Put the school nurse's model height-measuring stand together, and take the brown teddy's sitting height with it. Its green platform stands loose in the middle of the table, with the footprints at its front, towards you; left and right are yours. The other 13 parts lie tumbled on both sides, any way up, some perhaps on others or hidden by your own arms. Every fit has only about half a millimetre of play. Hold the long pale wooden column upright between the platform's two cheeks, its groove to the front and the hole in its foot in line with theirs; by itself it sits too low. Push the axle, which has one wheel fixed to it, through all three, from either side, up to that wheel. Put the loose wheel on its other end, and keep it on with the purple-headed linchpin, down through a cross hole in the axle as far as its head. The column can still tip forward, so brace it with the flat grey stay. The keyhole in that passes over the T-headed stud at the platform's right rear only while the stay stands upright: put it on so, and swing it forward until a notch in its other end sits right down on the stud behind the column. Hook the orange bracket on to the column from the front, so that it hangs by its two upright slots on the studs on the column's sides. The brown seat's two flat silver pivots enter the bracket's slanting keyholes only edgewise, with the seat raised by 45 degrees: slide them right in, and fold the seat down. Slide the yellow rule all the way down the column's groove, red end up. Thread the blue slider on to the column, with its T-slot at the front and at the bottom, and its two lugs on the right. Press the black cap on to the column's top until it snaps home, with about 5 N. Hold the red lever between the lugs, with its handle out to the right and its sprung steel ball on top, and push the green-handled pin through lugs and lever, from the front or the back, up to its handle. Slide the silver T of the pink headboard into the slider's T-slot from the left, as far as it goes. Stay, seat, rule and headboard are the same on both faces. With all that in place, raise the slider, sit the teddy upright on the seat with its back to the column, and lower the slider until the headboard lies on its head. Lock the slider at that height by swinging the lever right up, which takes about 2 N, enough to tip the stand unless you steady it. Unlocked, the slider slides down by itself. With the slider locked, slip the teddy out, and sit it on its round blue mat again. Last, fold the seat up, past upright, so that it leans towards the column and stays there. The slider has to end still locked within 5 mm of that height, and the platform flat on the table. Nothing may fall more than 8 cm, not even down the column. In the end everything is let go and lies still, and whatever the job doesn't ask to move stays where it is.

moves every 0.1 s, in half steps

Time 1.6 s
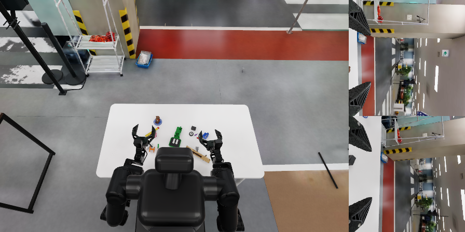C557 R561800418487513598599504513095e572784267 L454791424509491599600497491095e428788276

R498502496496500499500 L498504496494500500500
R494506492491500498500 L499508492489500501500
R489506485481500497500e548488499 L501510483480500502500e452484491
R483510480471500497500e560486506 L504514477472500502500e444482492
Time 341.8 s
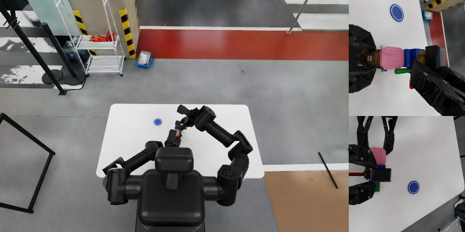C557 R512806423453586518530497595028e591753351 L506827411521567572596502470036e419782326

L503500513
L504500511
L505504512497500500490
L507502514
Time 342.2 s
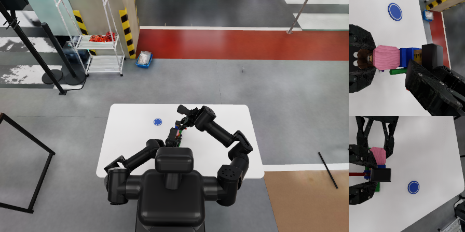C557 R512806423453586518530497595028e591753351 L507827414520568571596503471036e421781328

L506502515
L505502509
L502502504
hold
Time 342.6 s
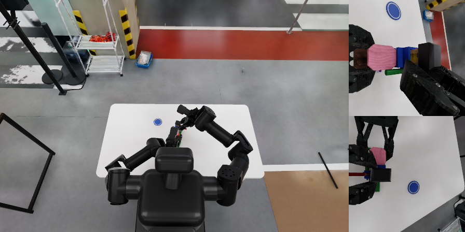C557 R512806423453586518530497595028e591753351 L508827415520568571596502471036e422781329

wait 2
L500506497
L497512495
L497512495
L497512495497500500490
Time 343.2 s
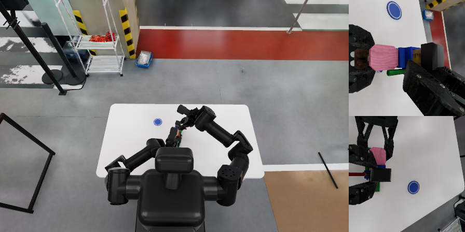C557 R512806423453586518530497595028e591753351 L507828415520568571596502470036e422781329

L497510497
L498506499
L500500500
hold
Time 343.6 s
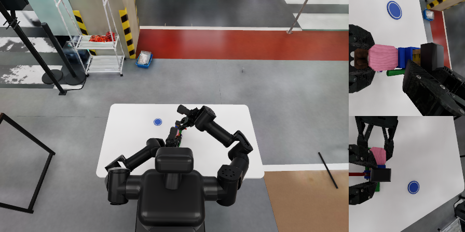C557 R512806423453586518530497595028e591753351 L507828415520568570595502470036e422781329

hold
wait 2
L500500500501500498514
L500500500501500498513
L498502499500500500511
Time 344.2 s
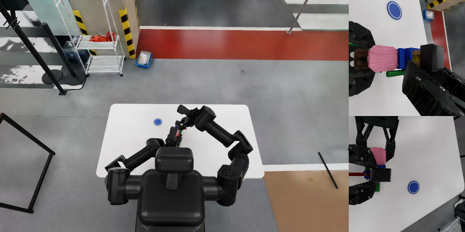C557 R512806423453586518530497595028e591753351 L507828415520568571596502471045e422781329

L501500498500500500505
hold
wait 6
L496490486
L489480473
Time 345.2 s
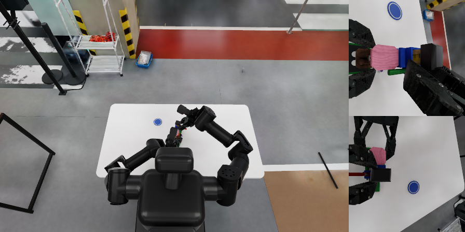C557 R512806423453586518530497595028e591753351 L507827413521568571596502471047e421781328

R500506500 L487474468
R500512500 L488474474
R500512500 L493482484
R503516497 L493488486
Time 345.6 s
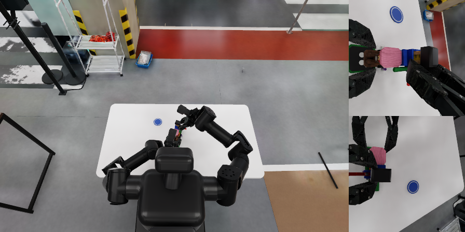C557 R512806423453586518530496595028e591753351 L505823409521568571596502471047e418781326

R501516496 L493488486
R501518496 L493488486
R500516494 L493490489
R500516494 L495492491
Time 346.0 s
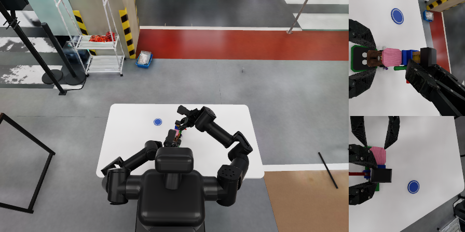C557 R512807423453586518530496595028e591754351 L505820406521568571596502471047e417781325

R501520496 L497496497
R501524496 L499498502
R498522493
R498512493
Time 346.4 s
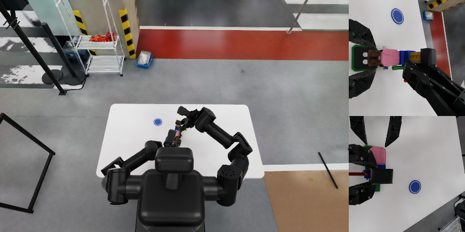C557 R512810423453586518530496595028e591755350 L505820406521568571596501470047e417781325

R497508495
R497506495
R497506495
R497506495
R498506496
R498504496
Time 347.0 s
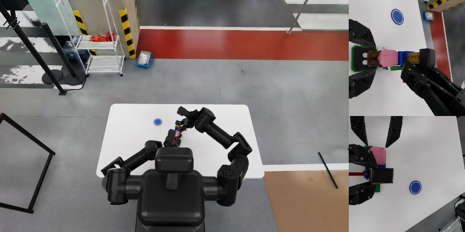C557 R512811423453586518530497595028e591755350 L505820406521568571596502471047e417781325

hold
hold
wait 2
R498500499500500500514
R498500499500500500511
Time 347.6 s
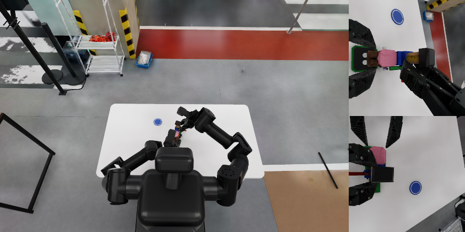C557 R512811423453586518530497595033e591755350 L505820406520568571596502471047e417781325

R500500500500500500509
hold
hold
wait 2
R507486498 L491492492500506500492
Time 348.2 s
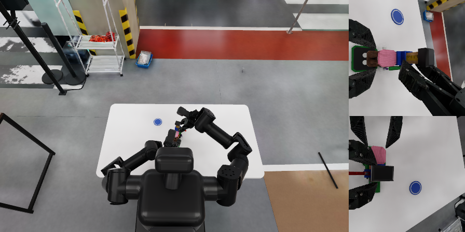C557 R512811423453587518530497595039e591755350 L504820406521568570595502470047e416781325

R514474499 L482482487499510502492
R527452496500502503500 L460462477499520504494
R536438494 L445450466500530506500
R535450496499508510500 L439446470502532507500
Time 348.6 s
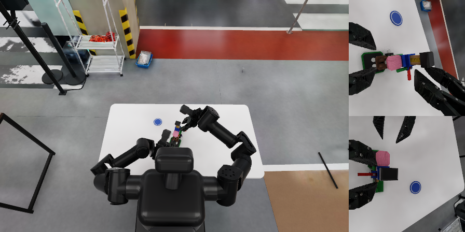C557 R516802421451586517531498595039e595753349 L496814399530570564589503454040e404774325

R527468496500514516500 L446448471499530507500
R522486495498514514500 L460458479500522506500
R518488494497516519500 L459458484500524506500
R521488497495522525500 L456458471498534506500
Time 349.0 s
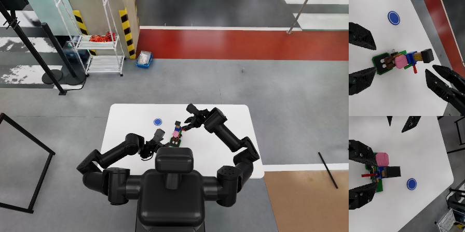C557 R520799420443579522541504591039e599757343 L488806393540573555577505437040e391762326

R518494497496516517500 L464466490502520504500
R515494497496516517500 L468470494500520506500
R512488495496522523500 L472468484498532506500
R518490494495526527500 L465460502501536508500
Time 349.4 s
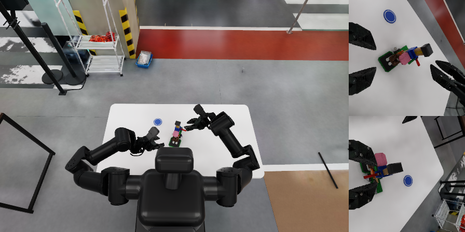C557 R522797419437573527551512585039e599763336 L482801390547575546565506424040e383751325

R516490493496526530500e498544441 L471464504499536510500
R519492495496526530500e493542440 L483472514501534508500
R521492497496526530500 L493480520499534507500
R515494494496526530500 L505490525496536507500
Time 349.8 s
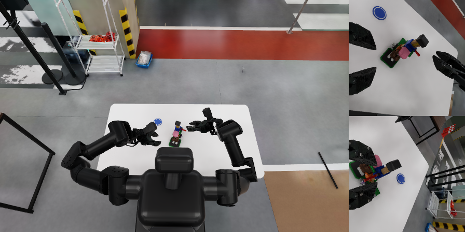C557 R526796418428558538562528573039e596774323 L479795392554579529539507408040e382743330

R515494494496526530500 L513492534498536509500
R515494494496526530500 L525498542498536509500
R515496494494526529500 L530502549496536507500
R511498493494524529500e467530446 L536508554496536507500
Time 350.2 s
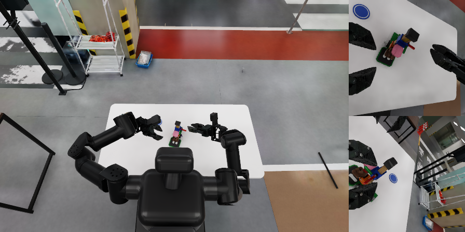C557 R528795417425545549566544561039e588782311 L485794401556582512512507401040e388739341

R509500495495522527500e470524446 L536512559498534509500
R513504497496516517500 L526512540498522506500
R508502496497516516500 L525512542498518506500
R507498498499518520500 L533514551498524506500
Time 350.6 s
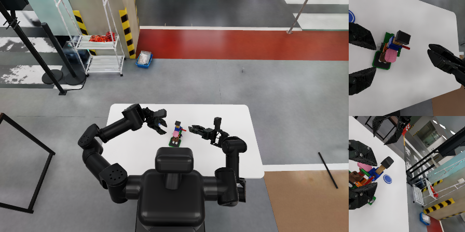C557 R530795416426535558566555551039e582786303 L491796410553585501493505400040e398737352

R505502497496516520500e482510459 L536514551498524506500
R505504497496516520500e489506460 L533518551498522506500
R511510496496518517500 L537518555498524506500
R507512495496518517500 L533518551498520506500
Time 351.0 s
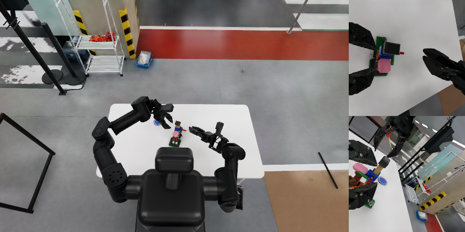C557 R530796415429527565564565542039e577788295 L500799420550586490475503403040e412736362

R504506495496520523500 L530526539499512504500
R504508495495524527500e474502444 L529538527499510504500
R502514494494526529500e479498438 L522536511497506503500
R499526489492524528500 L512530502
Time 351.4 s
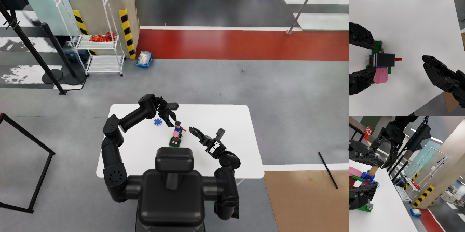C557 R531797415437516576557577530039e570788285 L505804425548587486470501405040e423737366

R493524489494524529500 L503518497
R492522491493524530500e459494450 L500508497
R492522491493524530500e480490449
R489528488492522528500
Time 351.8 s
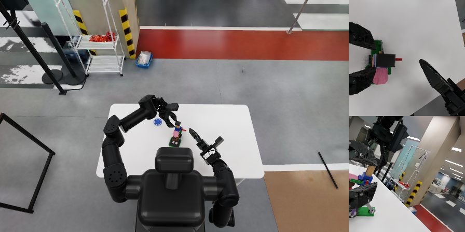C557 R531800414449507586543588518039e563787275 L506806425548587486470501405040e423737366

R486530488492522528500
R486528488494524529500e494488464
R483530489494522529500e500488469
R480532486492520528500
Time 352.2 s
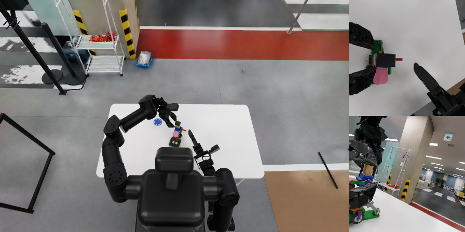C557 R529804413463501593528595510039e560786268 L505806425547587486470501405040e423737366

R482530490492522528500
R482528490494524529500e494496492
R478530489494522526500e498500499
R475528489495518525500
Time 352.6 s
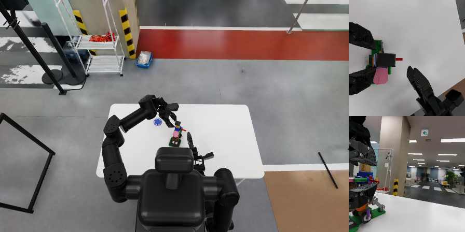C557 R527810411482499598508600502039e558785267 L505806425547587486470501405040e423737366

R484516494497510516500
R489506507498506509500e513506516
R497502516499506504500e523510525
R490504515500502503500
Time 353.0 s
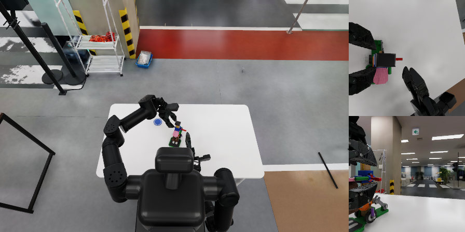C557 R525811412487500599501600500039e559786269 L505806425547587486470501405040e423737366

R494504510
R498502512
R498498514e532508527
R499498517e540508533
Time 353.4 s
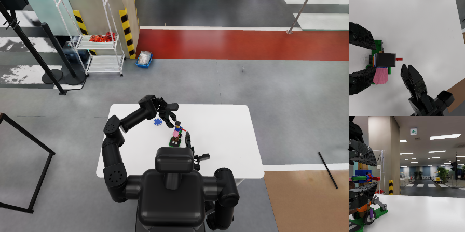C557 R525812415488500599500600500039e560787272 L505806425547587486470501405040e423737366

R494500510
R497500503
hold
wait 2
L504510495
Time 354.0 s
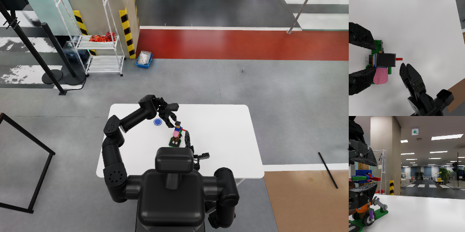C557 R524812415487500599501600500039e563787274 L505806425547587486470501405040e424737366

L507518495502502501500
L508518494
L508514496
L504512498
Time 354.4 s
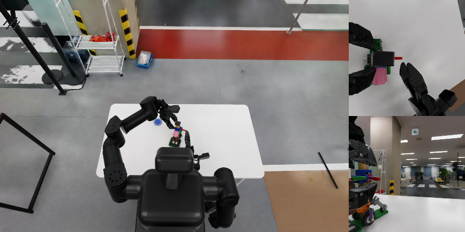C557 R524812415487500599501600500039e563787274 L507809424547587486469501405040e424739366

L504510498
L503508500
L506508500
L506508500
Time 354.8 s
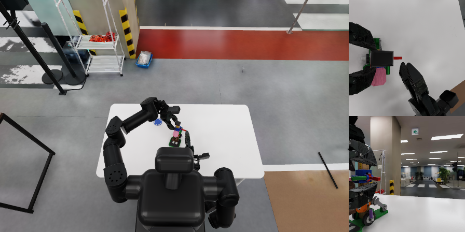C557 R524812415487500599501600500039e563787274 L508811423547587486469501405040e425739366

L503506500
hold
L499500502501500498460
L499500502501500498460
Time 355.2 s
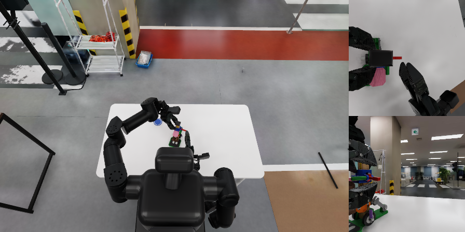C557 R524812415487500599501600500039e563787275 L508812423547587486469502405029e425740366

L499498502500500500469
L500500500500500500472
L500500500500500500472
L500500500500500500472
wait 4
R498500506
R495502512
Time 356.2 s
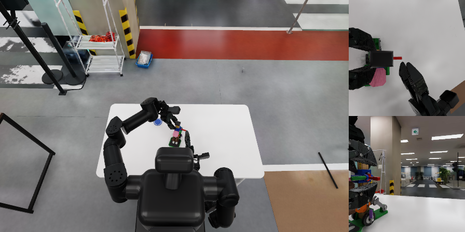C557 R524812416487500599501600500039e564788275 L508812423547587486469502405028e425740366

R494502510
R494502510e528504529
R494502513e537504537
R491498511
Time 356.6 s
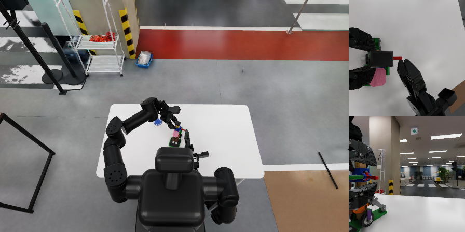C557 R524812418488500599500600500039e567788280 L508812423547587486469502405028e425740366

R492498509
R495502512
R497502510e522502526
R499494502e530500523
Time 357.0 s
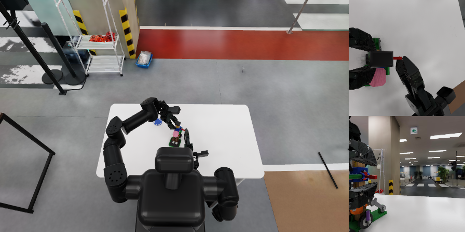C557 R524813420488500599500600500039e569789283 L508812423547587486469502405028e425740366

R498486496
R498488496
R501488498
R501488498e521498510
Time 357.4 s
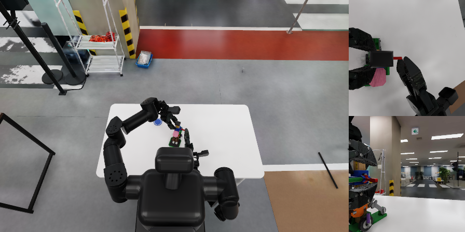C557 R523811420487500599501600500039e571788284 L508812423547587486469502405028e425740366

R501488498e524498512
R493486499
R491484498
R493484499
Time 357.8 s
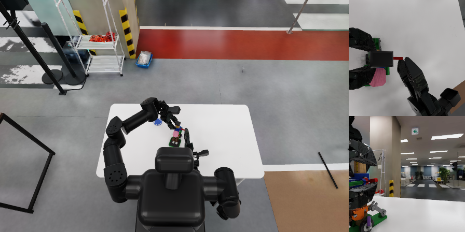C557 R523809420487500599501600500039e574788286 L508812423547587486469502405028e425740366

R494484500
R494484500e512498510
R494484500e514498514
R493484502
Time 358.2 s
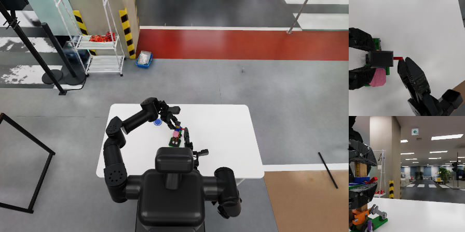C557 R522807420487500599501600500039e576788287 L508812423547587486469502405028e425740366

R492484504
R493482505
R495486503
R493486502
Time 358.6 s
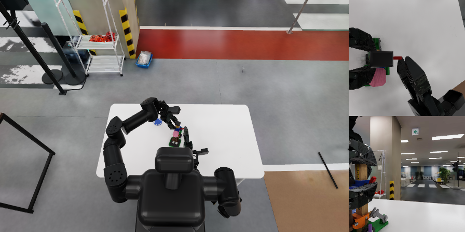C557 R522805420487500599501600500039e576788288 L508812423547587486469502405028e425740366

R490486502
R490486502e507500514
R490488502e507500516
R486486504
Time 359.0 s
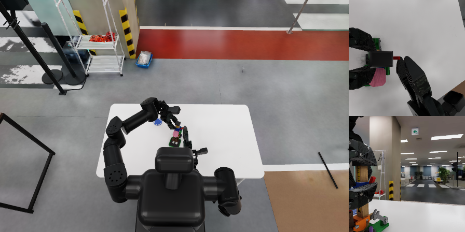C557 R521803421488501599501600500039e576788290 L508812424547587486469502405028e425740366

R487488503
R486488501
R483488501
R482488503
